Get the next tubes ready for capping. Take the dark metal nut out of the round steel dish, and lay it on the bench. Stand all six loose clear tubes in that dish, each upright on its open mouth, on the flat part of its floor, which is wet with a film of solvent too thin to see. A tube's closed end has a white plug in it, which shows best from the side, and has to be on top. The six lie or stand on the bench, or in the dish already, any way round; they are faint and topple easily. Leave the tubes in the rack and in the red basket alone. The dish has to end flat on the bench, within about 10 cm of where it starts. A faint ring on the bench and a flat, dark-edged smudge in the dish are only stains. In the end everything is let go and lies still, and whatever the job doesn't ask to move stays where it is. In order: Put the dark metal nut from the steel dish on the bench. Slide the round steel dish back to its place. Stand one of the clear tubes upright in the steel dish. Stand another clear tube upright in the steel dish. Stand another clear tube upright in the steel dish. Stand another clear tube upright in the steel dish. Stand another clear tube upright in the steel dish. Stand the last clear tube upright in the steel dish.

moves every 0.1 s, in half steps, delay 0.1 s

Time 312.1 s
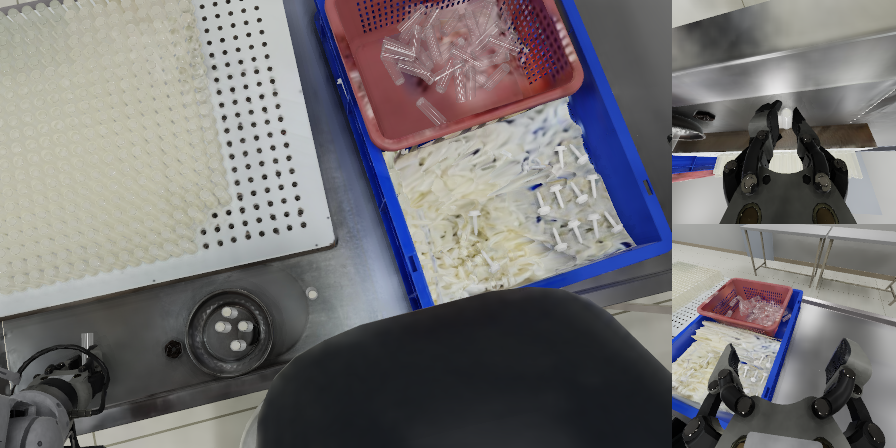C580 R603673317445524580582499557121e603698210 L410735241496594534400499492013e409596235

L504482501496494499490
L520464501479476495490
L537450498463458491490
L556444515458448484490
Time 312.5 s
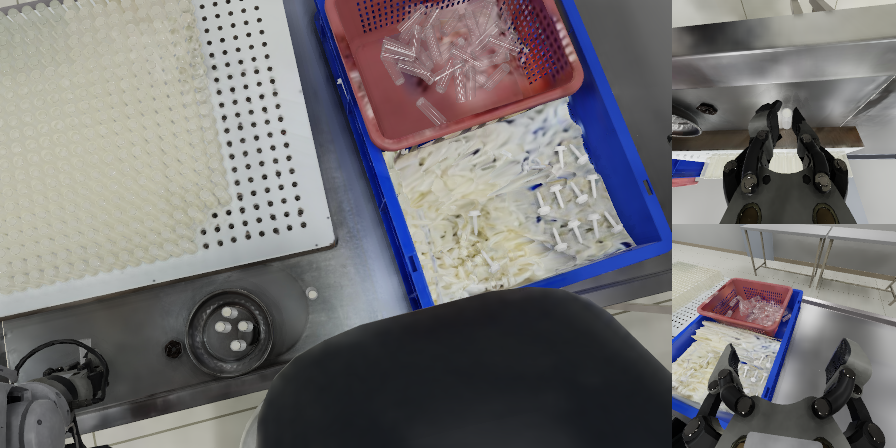C580 R603673317445524580582499557121e603698210 L412731238494598521403499478013e413590234

L562448514452440479490
L569454522450434466490
L572460525452426458490
L569466520458422451490
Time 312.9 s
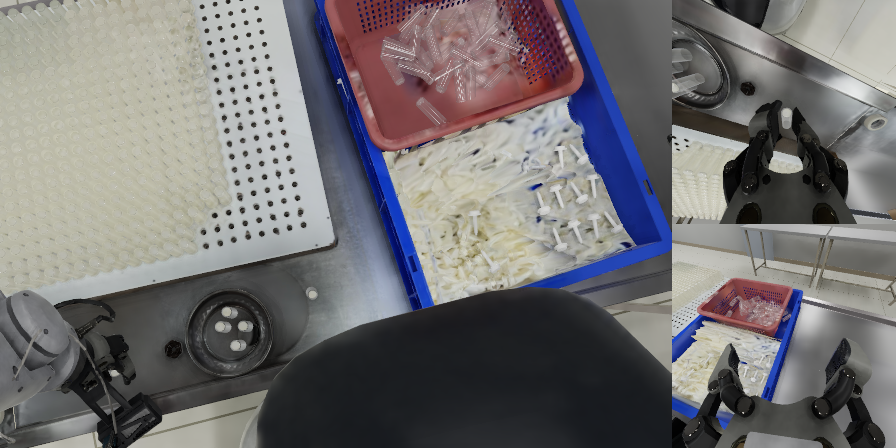C580 R603673317445524580582499557121e603698210 L426721239515597483425500434013e419582231

L570472516464422444490
L570482510472422436490
L572490508479420432490
L573508504487422431490e412604455
